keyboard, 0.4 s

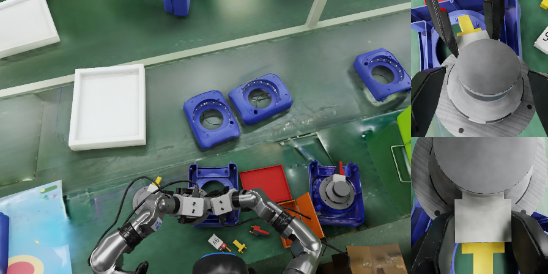R 6 1045 250, -80 60 5, -22 -37 90, 38. L -34 998 227, 58 80 15, -9 24 -97, 66. Camera 1167, 0 91 42, 100 0 0

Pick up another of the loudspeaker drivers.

R> x38 L> d6 f9 w2
